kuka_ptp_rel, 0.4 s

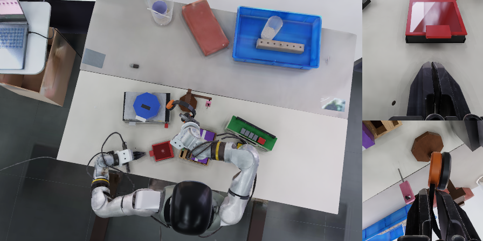R joints -119 -32 96 -16 6 39 61, 310 30 169, 55 4 -83, 43 84 32, 7. L joints 16 57 -6 20 -36 -35 -72, 159 207 12, 33 -84 -43, -93 -37 0, 0. Camera 106 41 1333, 16 2 -99, 14 -99 0

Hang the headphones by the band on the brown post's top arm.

R: PTP_REL {A1 -1.17, A2 2.03, A3 7.92, A4 0.09, A5 -7.83, A6 -6.17, A7 -0.39}
R: GRIP(0.0)
L: PTP_REL {A1 -0.03, A2 0.18, A3 -0.16, A4 0.03, A5 -0.10, A6 -0.09, A7 0.10}
